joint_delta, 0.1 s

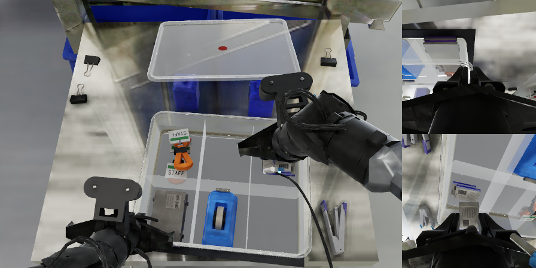R joints 36 95 -67 -11 49 32, 322 -106 99, 36 9 -93, -18 98 3, 29. L joints -64 73 -32 43 44 -88, 199 137 66, 57 -4 -82, 7 100 0, 3. Camera 7 -14 705, 49 6 -87, 4 -100 -5

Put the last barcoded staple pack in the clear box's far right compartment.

R500508499495499496489 L500500500500500500497
